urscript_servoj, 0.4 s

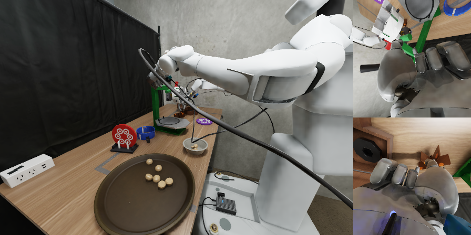R joints -33 -39 -22 -94 -37 -41 50, 624 -299 73, 1 40 -92, -75 61 25, 26, tips -19 -139 243, -17 -175 244, -3 -140 142, 17 -141 135, 35 -148 125. L joints 17 58 34 -108 -11 14 -28, 610 91 330, -7 -63 -77, 100 -4 -5, 39, tips -62 141 224, -61 190 226, -30 149 127, -9 151 124, 10 157 116. Camera 279 780 407, 33 -88 -34, -94 -35 -1
servoj([-0.5758, -0.6781, -0.3864, -1.6323, -0.6420, -0.7097, 0.8741]) # right
rq_move(186) # right
set_thumb([-0.019, -0.139, 0.243]) # right
set_index([-0.017, -0.175, 0.244]) # right
set_middle([-0.003, -0.140, 0.142]) # right
set_ring([0.017, -0.141, 0.135]) # right
set_little([0.035, -0.148, 0.125]) # right
servoj([0.2926, 1.0156, 0.5990, -1.8888, -0.2004, 0.2421, -0.4940]) # left
rq_move(152) # left
set_thumb([-0.062, 0.141, 0.224]) # left
set_index([-0.061, 0.190, 0.226]) # left
set_middle([-0.030, 0.149, 0.127]) # left
set_ring([-0.009, 0.151, 0.124]) # left
set_little([0.010, 0.157, 0.116]) # left

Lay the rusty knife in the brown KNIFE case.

servoj([-0.5826, -0.6448, -0.4055, -1.5868, -0.6437, -0.6963, 0.8404]) # right
rq_move(202) # right
set_thumb([-0.019, -0.140, 0.243]) # right
set_index([-0.017, -0.173, 0.243]) # right
rq_move(146) # left
set_index([-0.061, 0.190, 0.225]) # left
